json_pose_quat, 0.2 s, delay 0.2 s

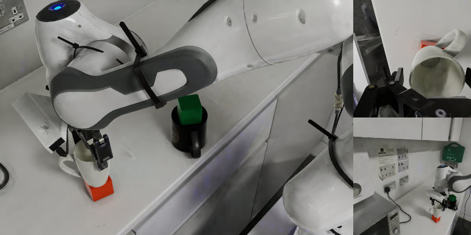R 430 238 136, -1 1 -100, 99 -14 -2, 88. Camera -89 538 839, 47 -51 -72, -73 -68 0
{"arm": {"position": [0.430, 0.238, 0.136], "rotation": [0.007, -0.753, -0.658, 0.003], "gripper": 0.088}}

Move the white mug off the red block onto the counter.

{"arm": {"position": [0.430, 0.236, 0.128], "rotation": [0.003, -0.757, -0.654, 0.003], "gripper": 0.034}}
